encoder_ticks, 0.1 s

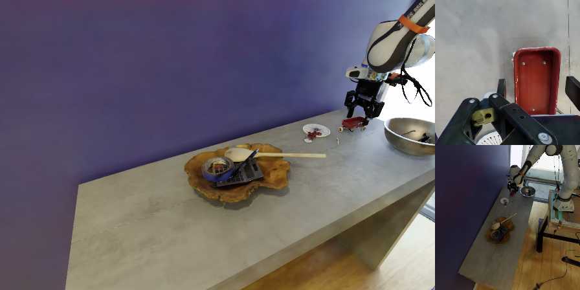R joints -12 31 0 -124 0 155 -89, 545 -112 43, 0 -1 -100, -98 20 0, 72. Camera 146 739 442, 74 -39 -54, -49 -87 -4
1913,2396,2053,638,2044,3817,1034,72

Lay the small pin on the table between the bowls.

1908,2368,2061,628,2046,3797,1021,72
